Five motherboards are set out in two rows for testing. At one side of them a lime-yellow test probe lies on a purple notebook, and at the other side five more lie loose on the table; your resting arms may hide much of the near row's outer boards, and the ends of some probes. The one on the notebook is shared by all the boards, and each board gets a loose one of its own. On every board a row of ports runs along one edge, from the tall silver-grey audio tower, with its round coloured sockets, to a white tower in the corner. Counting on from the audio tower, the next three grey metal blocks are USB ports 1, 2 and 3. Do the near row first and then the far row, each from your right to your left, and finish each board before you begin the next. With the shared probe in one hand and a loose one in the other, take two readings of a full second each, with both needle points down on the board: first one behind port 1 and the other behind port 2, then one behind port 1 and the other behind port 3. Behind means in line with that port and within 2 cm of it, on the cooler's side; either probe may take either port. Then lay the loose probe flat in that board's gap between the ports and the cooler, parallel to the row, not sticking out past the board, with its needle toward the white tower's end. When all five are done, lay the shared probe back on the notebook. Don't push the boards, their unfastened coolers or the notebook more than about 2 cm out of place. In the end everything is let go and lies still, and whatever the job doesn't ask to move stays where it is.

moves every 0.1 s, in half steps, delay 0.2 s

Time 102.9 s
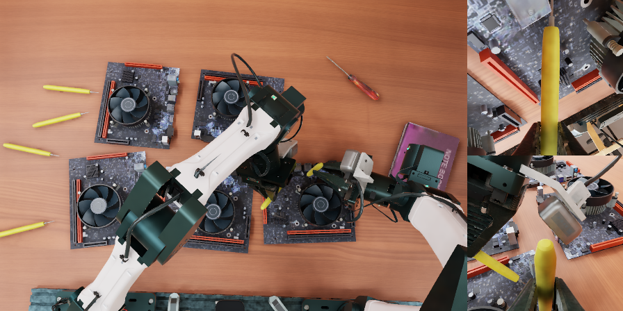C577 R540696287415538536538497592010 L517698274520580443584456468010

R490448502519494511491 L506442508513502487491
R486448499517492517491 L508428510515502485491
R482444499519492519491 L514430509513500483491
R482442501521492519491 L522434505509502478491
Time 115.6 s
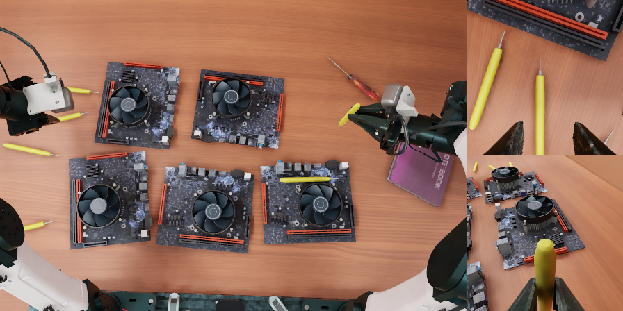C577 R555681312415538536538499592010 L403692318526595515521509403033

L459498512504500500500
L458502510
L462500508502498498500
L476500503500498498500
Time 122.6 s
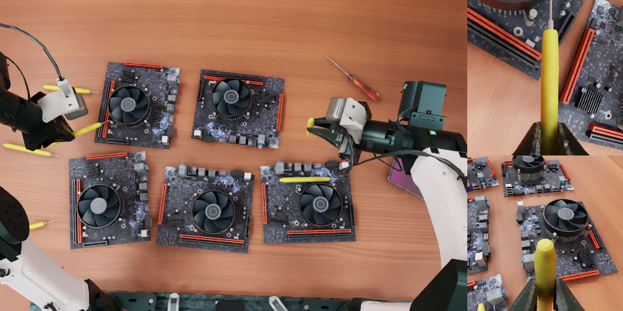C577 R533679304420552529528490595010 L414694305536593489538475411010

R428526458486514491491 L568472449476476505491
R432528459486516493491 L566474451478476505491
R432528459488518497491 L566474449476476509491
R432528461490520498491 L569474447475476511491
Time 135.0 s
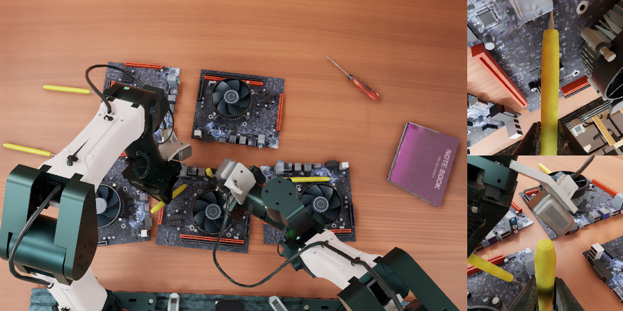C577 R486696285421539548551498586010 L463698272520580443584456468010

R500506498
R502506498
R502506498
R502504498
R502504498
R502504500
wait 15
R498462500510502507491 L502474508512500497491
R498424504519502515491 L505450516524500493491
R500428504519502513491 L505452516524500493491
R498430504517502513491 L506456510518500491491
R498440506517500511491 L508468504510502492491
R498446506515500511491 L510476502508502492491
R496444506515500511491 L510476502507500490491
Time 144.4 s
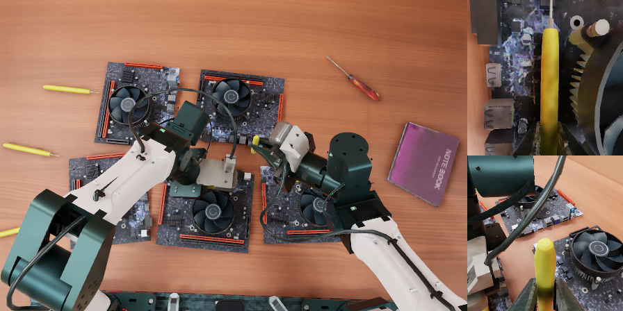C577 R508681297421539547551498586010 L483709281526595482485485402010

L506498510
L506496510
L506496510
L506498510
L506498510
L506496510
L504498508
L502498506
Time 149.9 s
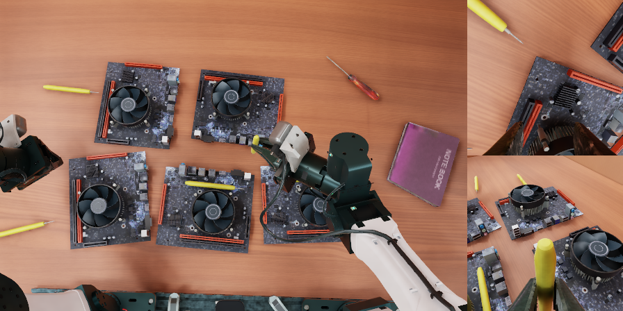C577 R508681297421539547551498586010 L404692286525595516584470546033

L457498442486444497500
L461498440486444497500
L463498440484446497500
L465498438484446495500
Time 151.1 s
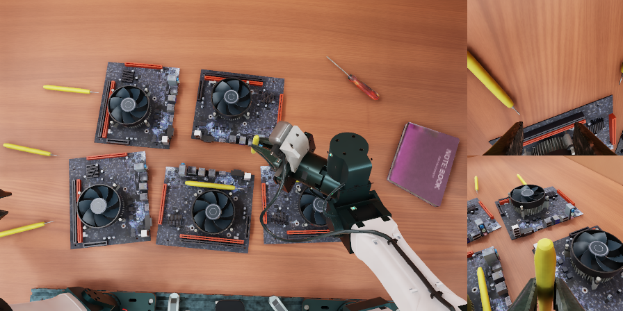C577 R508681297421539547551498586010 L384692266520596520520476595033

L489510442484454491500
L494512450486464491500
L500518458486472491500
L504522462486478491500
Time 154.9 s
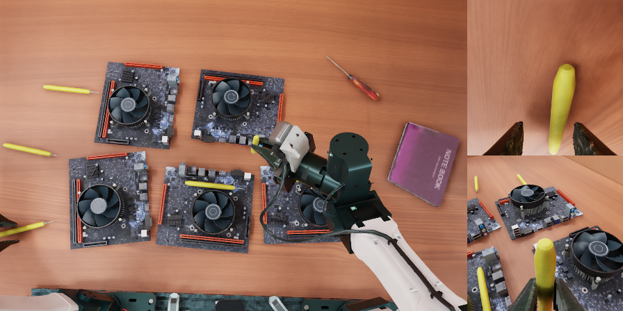C577 R508681297421539547551498586010 L381710252536593509478499598033

L492506506
L492502506
L490500506
L490500506
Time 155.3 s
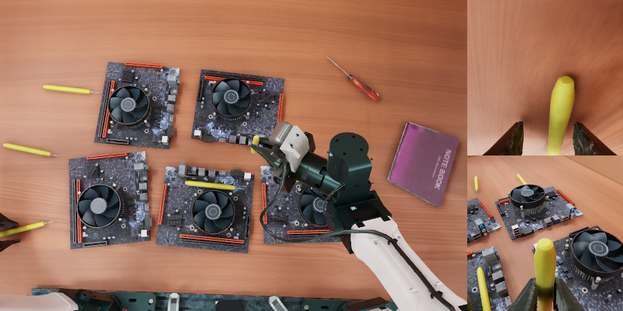C577 R508681297421539547551498586010 L381711252536593509478499598033

L490500506
L492500506
L494500504
L494500504
L496500504
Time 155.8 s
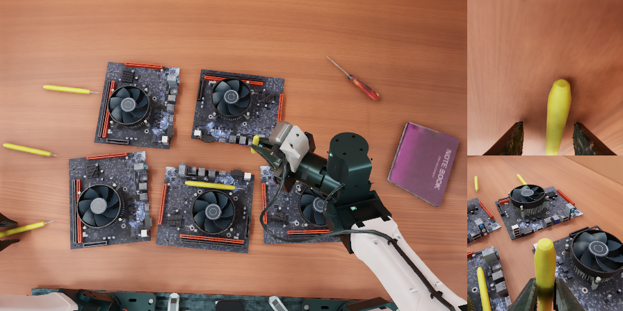C577 R508681297421539547551498586010 L380712253535593510478498598033

L496498504
L496498504
L496498502
L496498502
L496498502
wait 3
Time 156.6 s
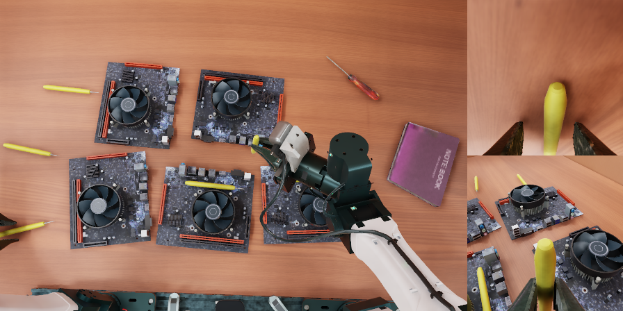C577 R508681297421539547551498586010 L380712253535593510478498597033

hold
L500500500500500500467
L500500500500500500467
L500500500500500500489
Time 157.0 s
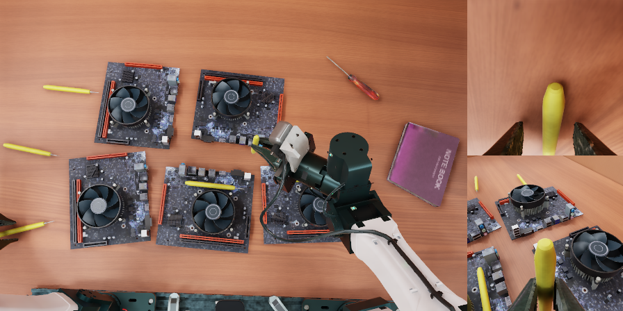C577 R508681297421539547551498586010 L379712253535593510478498597022

L502500500500500500491
L502500500500500500491
L500500500500500500491
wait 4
L500490500502500502491
L498480500504500506491
L500464500506502510491
L502448502507502514491
R494506502498498498491 L514428503509504520491
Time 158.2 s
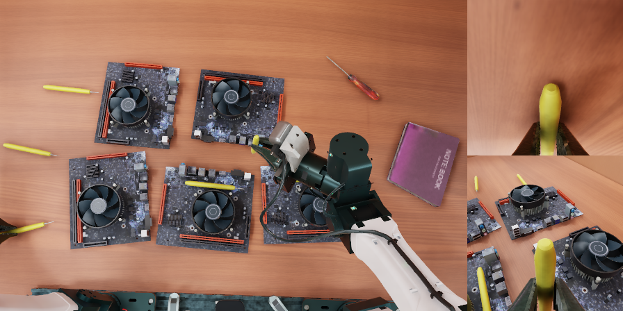C577 R508681297421539547551498586010 L379711253534593510478497597010

R486514505496496496491 L530420501511508523491
R468508510496488496491 L550422506513512529491
R455504514496482494491 L563428509514514531491
R458502508498484496491 L548456506509510522491
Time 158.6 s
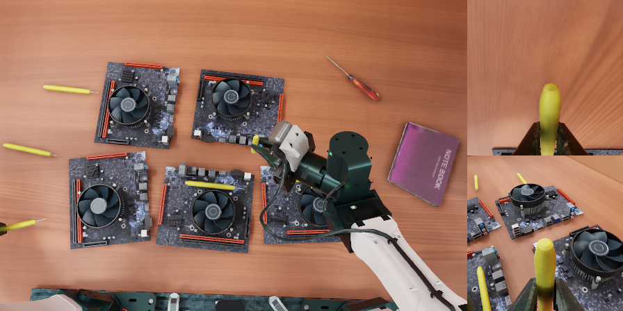C577 R508681297421540547550499586010 L380700254522596516480488597010

R446498505502478496491 L548462506509510524491
R432500503500472496491 L556464505509512528491
R440502501500474496491 L550468504507510522491
R436500499500472498491 L544464506509510528491
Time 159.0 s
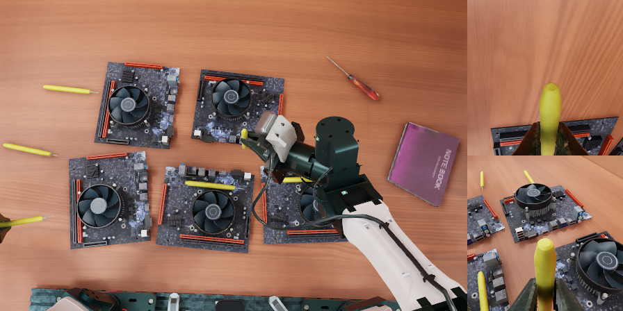C577 R502681300419543540544498590010 L388691256509597522490479597010

R428500498498468496491 L552470505509512530491
R412500494498462496491 L567470509512514535491
R405500491502462498491 L563470511514514539491
R405500487502462498491 L558480507512510539491
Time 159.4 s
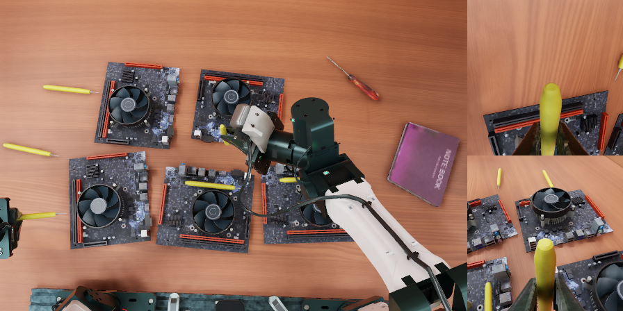C577 R492680301416546528531498595010 L397684259495596529504471596010

R407504483500462498491 L554488503512508539491
R409506478500462498491 L550490502512506541491
R411508476500460500491 L544490502512504541491
R410512470500460500491 L536492502512500541491
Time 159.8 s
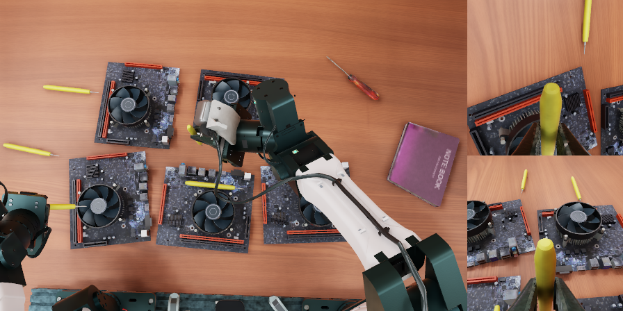C577 R478679300413548513514498599010 L409679264480589541524464590010

R410514466500462500491 L530492503512498543491
R412518460500462500491 L528492503514498545491
R414520458500462502491 L526488505518498547491
R418524456500464502491 L524488509522496549491
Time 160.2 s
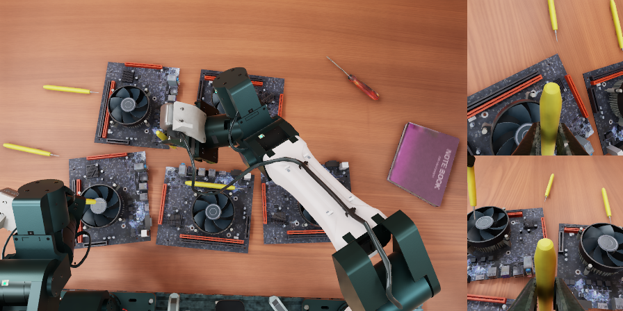C577 R464680297413550497495497600010 L421676266469580551542464583010

R420528452498464502491 L525490511522498549491
R423514450500464504491 L527494513525498551491
R429498449504466508491 L529492515529502551491
R444512457504472508491 L531494516532504548491
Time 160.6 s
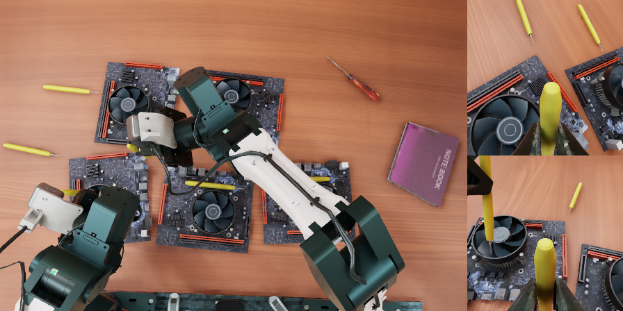C577 R451682292416551483479497598010 L431676269457568560557468576010

R454536462500476506491 L533494518532506546491
R473546473496484502491 L515492511526500533491
R483556481494488500491 L506504506521500527491
R487548485496492502491 L504510504521502521491
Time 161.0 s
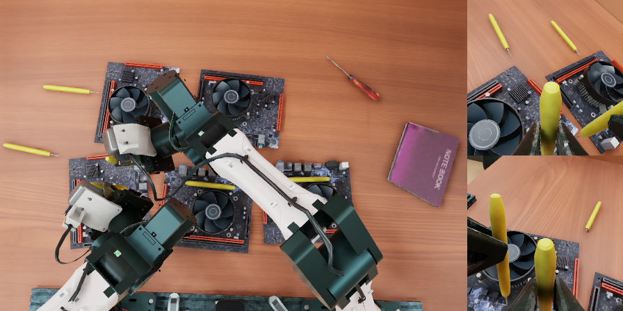C577 R443682287417549475467492594010 L440678272448550569568476569010

R489548483494492500491 L504520502515504521491
R495550480490494498491 L496520498509502518491
R497550476490494496491 L492516496507500514491
R499548476490494496491 L490516495505500512491
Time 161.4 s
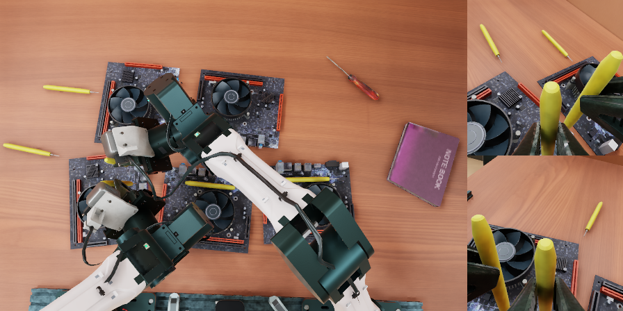C577 R441685288416548475466489593010 L443681274445541573571476566010

R499548474488494495491 L492516492504502510491
R499548474488494495491 L492516492504502510491
R499548474488494495491 L490510493502502510491
R499546474488494495491 L490512493502502510491
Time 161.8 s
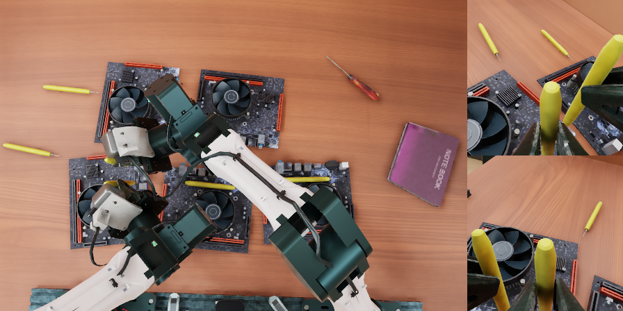C577 R441685288416548475466488593010 L443684274445538574571476566010

R499544474488494495491 L490512495502502508491
R499544474488494495491 L488510493500502510491
R501538478490494496491 L488504493498500510491
R501522486494496498491 L488502493498500510491
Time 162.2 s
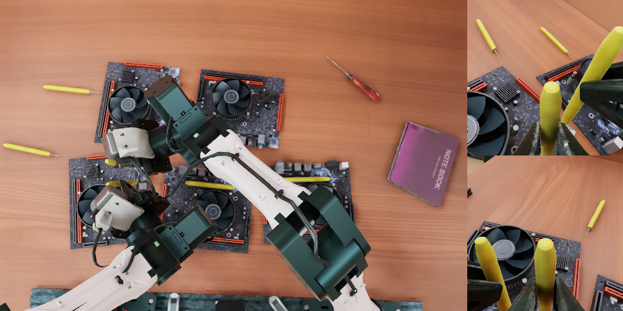C577 R441688287416548474465490593010 L443686274445537575571475565010

R500504496 L490500495500502510491
R500496500 L490498495502502508491
R500496500 L488498493500502510491
L492496494500500508491
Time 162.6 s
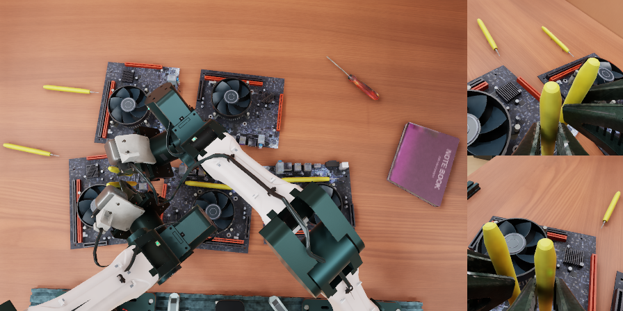C577 R441692284418548470463494593010 L443687274445537574572476566010

L496494498
L500496500
hold
hold
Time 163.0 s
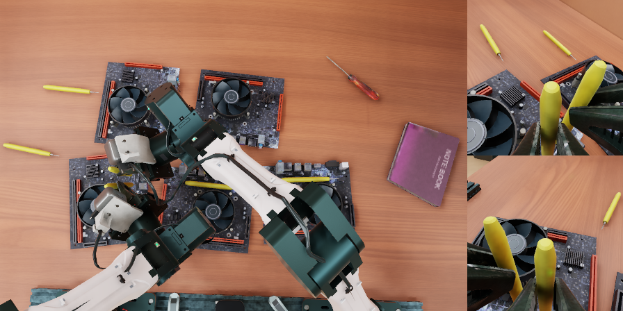C577 R441692284418548470463494593010 L442687274444535575572478565010

hold
hold
R500506500500500498491 L502508498498502502491
R500512500 L502514498494502504491
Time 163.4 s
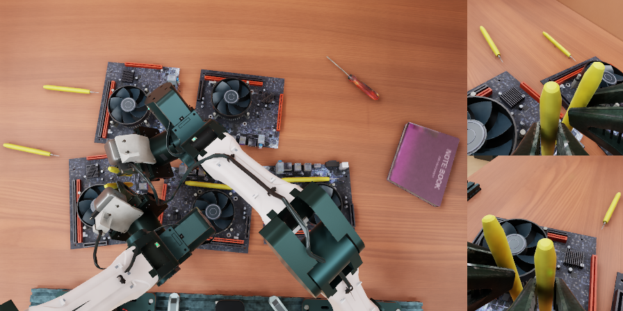C577 R441692284418548470463494593010 L442687274443535575573478565010

R500514500 L502514498494502504491
R500518498496500496491 L500518498494500506491
R500524498496500496491 L500520498494500506491
R500530498494500494491 L500520498494500506491
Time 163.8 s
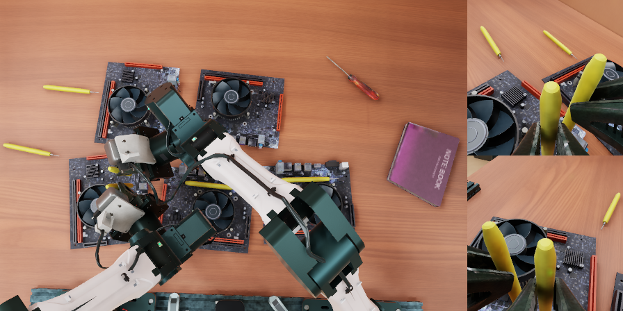C577 R441692284418548470463494593010 L442688273443535574574481565010

R500528498496500494491 L500514500
R500524498 L500514500496500502491
R500518498 L500514500
R500516498 L498512500
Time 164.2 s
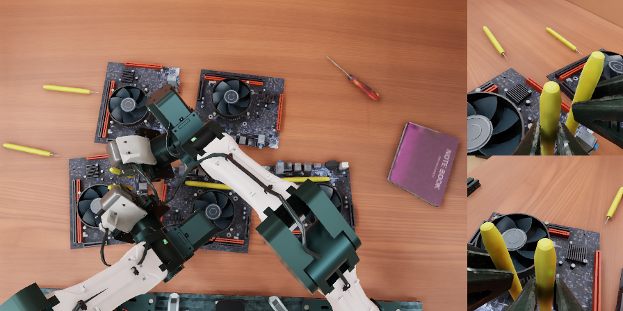C577 R441695284418549469463496593010 L442690273442535573574486565010

R500516498 L498508498
R500516498 L498508496
R500516498 L498508496
R500514498 L498508498
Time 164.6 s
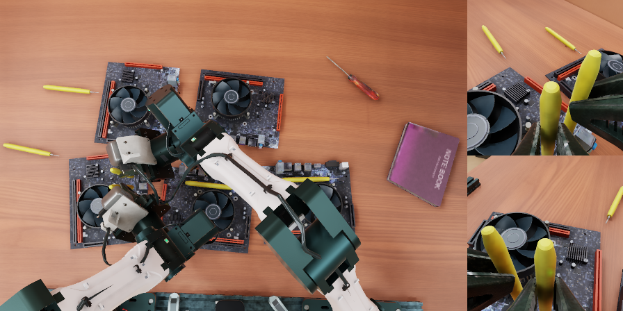C577 R441695284418549469463496593010 L442691274442535574574486565010

R500512498 L498508498
R500508500 L496508496
R500504500 L498508496
R500504500 L498508496
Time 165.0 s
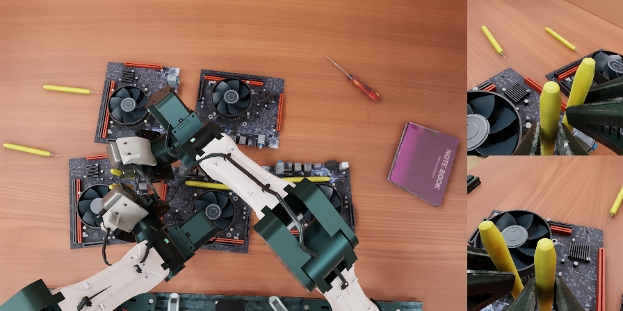C577 R441696284419549469462497593010 L442691273442534574574486565010

R500504500 L498508498
R500504502 L498508498
R500504502 L498508496
R500504502 L500508496
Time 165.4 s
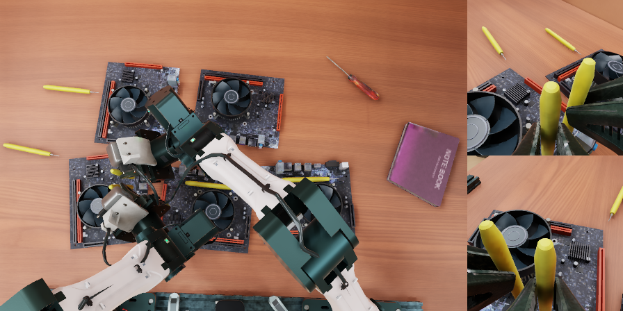C577 R441696284419549469462497593010 L442691274442534574575486565010

R500504502 L500508498
L500506498
L500506498
L500506498
L500504498
L500504498
L500504498
L500504498
L500504498
L500504498
L500504498
L500504498
L500504498
L500504498
L500504498
L500504498
L500504498
L500504498
L500504498
L502476500507500488491
L502446500517500475491
L502448502517500477491
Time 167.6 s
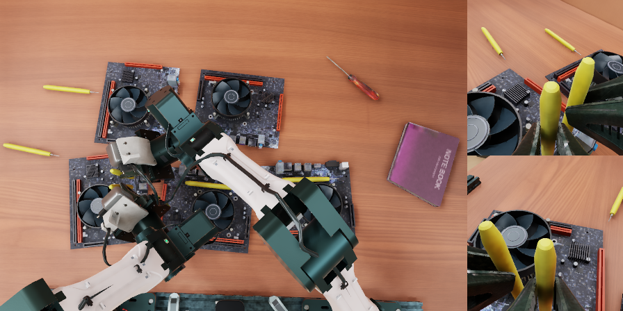C577 R441696284419549469462497593010 L442691273442534574575486565010

L504454508519500489491
L500466510516498501491
L498466510516498501491
L499464512518498503491
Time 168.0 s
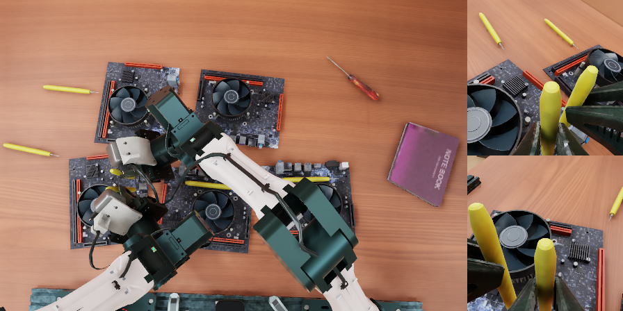C577 R441696284419549468462497593010 L442689272447541574573478565010

L499462512518498503491
L500464504518502503491
L500468496520506503491
L499474488518510503491
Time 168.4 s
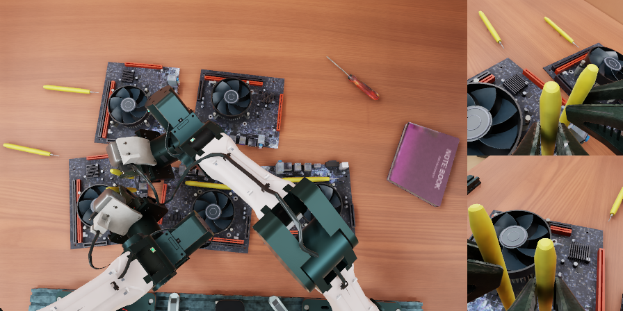C577 R441696284419549468462497593010 L443689272447542574573478564010

L497484484514512505491
L499486486512510503491
L497488488510510504491
L498488490510506504491
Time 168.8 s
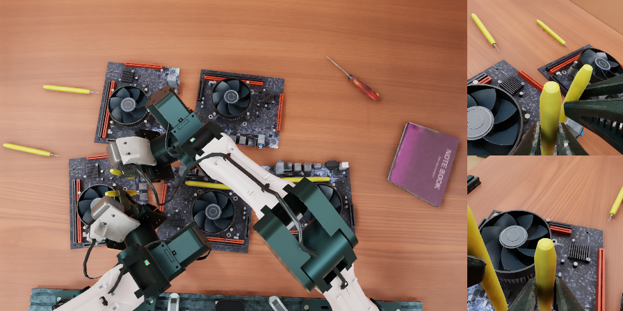C577 R441696284419549469462497593010 L443687270452539579577475559010

L498492494508504508491
L498498496506504510491
L496496498506502510491
L496492500508500508491
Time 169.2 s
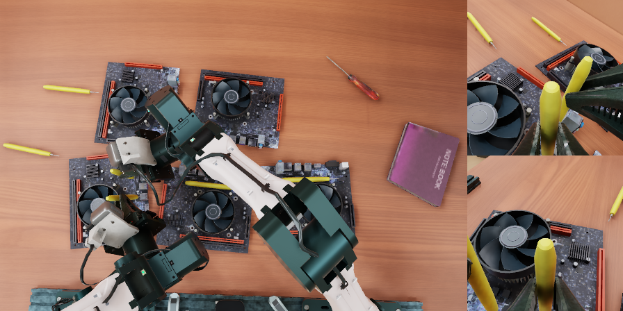C577 R441696284419549469462497593010 L443688268456539581580475555010

L496492502508500506491
L498492502508500504491
L496492502506500506491
L496492500506500504491
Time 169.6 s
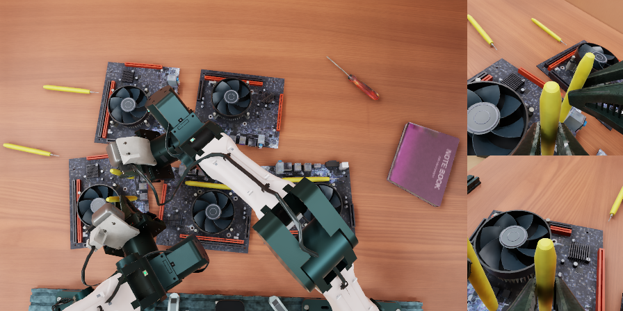C577 R441696284419549469462497593010 L443688267456538581580476555010

L496492502506500504491
L500492502
L500494502
L500496502
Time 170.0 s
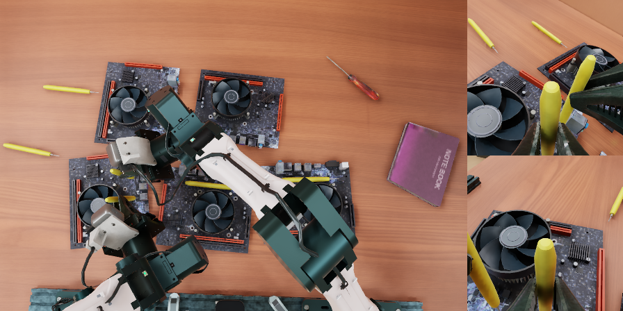C577 R441696284419549469462497593010 L442688267455536582581477554010

hold
hold
hold
hold
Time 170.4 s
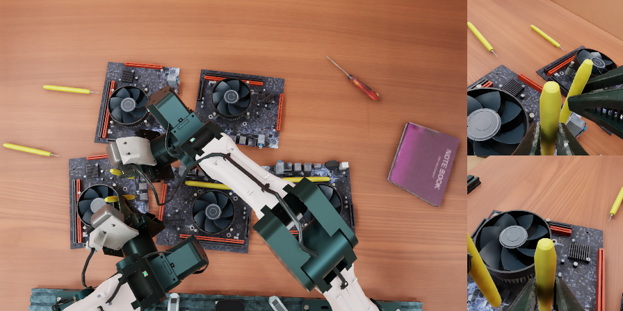C577 R441696284419549469462497593010 L442687267455534583581477554010

R502502498498500500491 L498508500498498502491
L496514500496496504491
L496512500496496504491
L498512502496498504491
L500514502496498504491
L496518500494498508491
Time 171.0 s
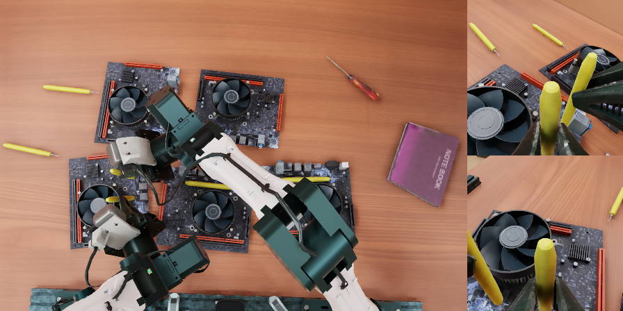C577 R441696284419549469462497593010 L442689267454534582582480554010

L494514500494498506491
L498510500496498506491
L498510498494500506491
L500508498496500504491
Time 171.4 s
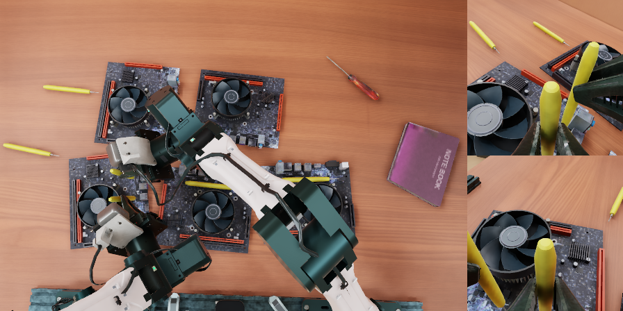C577 R441696284419549469462497593010 L443691268453534581582483555010

L502508498
L500508498
L500508500
L500508498
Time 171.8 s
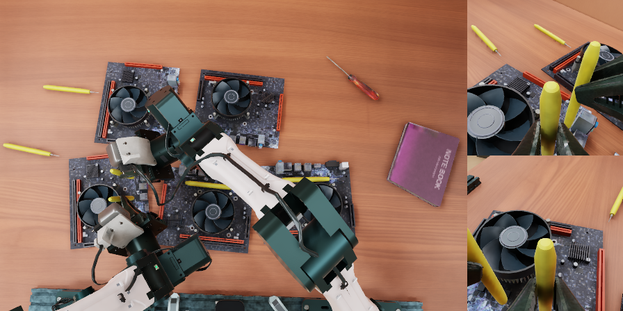C577 R441696284419549468462497592010 L442691268452533581582485555010

L500508498
L500508498
L502506500
L502506498
L502506498
L502506500
L502506500
L502506498
L502504498
L502504500
L502504500
L502504500
L502504500
L502504500
L502504498
L502504498
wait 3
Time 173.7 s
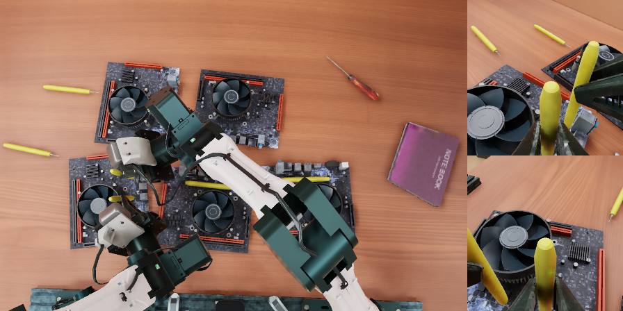C577 R441696284419549468462497592010 L442691268452533581582485555010

hold
hold
hold
hold
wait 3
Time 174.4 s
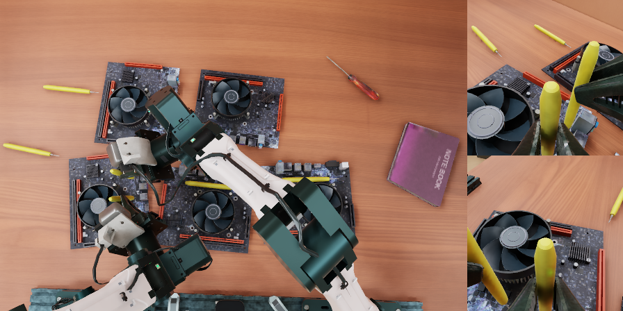C577 R441696284418548468462497592010 L442691268452533581582485555010

hold
R498470502504502504491 L500492500502500492491
R498440502508502508491 L502482502505500488491
R498412504513500511491 L502472502509500482491
R496414506513500511491 L500460502515500485491
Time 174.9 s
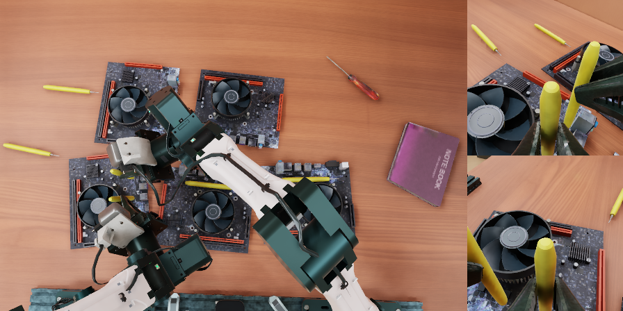C577 R441696283418548468462497592010 L443691268453534581582483555010

R492416508515500513491 L496448504521500487491
R490416508517500515491 L496448510526500493491
R490416508517500515491 L491450512526498503491
R488416509515498517491 L487458511523498511491
